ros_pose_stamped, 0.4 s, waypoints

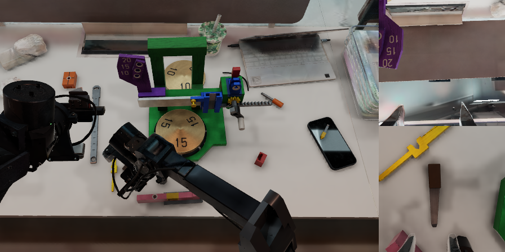R 291 146 72, 16 26 -95, 86 -51 0, 27. L 336 260 360, 85 13 -51, -15 99 1, 44. Camera 17 -5 862, 48 4 -88, 11 -99 1
right_pose: {position: {x: 0.2910, y: 0.1459, z: 0.0721}, orientation: {x: -0.859, y: -0.487, z: -0.136, w: 0.076}}
right_gripper: {position: 0.0271}
left_pose: {position: {x: 0.3357, y: 0.2595, z: 0.3601}, orientation: {x: -0.063, y: 0.866, z: 0.039, w: 0.494}}
left_gripper: {position: 0.0440}

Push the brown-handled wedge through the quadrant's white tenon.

right_pose: {position: {x: 0.2986, y: 0.1597, z: 0.0271}, orientation: {x: -0.857, y: -0.491, z: -0.141, w: 0.075}}
right_gripper: {position: 0.0267}
left_pose: {position: {x: 0.3357, y: 0.2595, z: 0.3600}, orientation: {x: -0.063, y: 0.866, z: 0.040, w: 0.494}}
left_gripper: {position: 0.0428}
